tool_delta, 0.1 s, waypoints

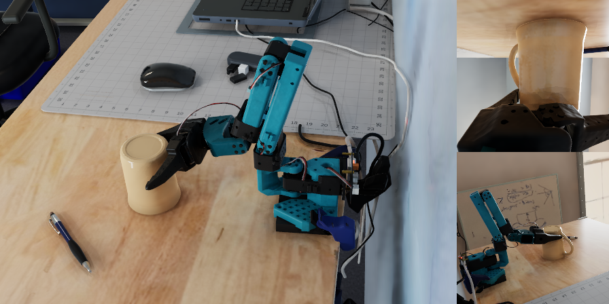R -156 520 653, -92 26 29, -30 1 -96, 105. Camera 596, -4 63 77, 100 7 0

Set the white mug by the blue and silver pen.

R513498496500502500501
